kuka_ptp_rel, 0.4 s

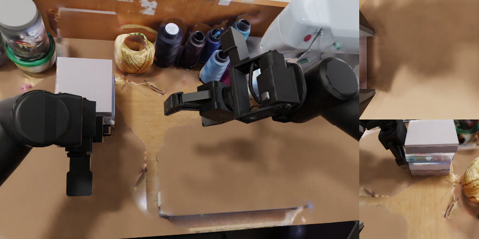R joints -42 -33 60 -104 -142 32 -62, 353 45 171, 1 57 -82, -1 -82 -57, 106. L joints -20 48 -40 -99 -80 -50 -56, 375 239 18, 28 -1 -96, 2 100 0, 74. Camera 147 187 735, 33 -23 -92, -8 -97 21

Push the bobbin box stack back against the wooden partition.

R: GRIP(106.6)
L: PTP_REL {A1 -1.48, A2 -2.16, A3 0.05, A4 2.59, A5 0.74, A6 0.48, A7 -1.66}
L: GRIP(73.4)
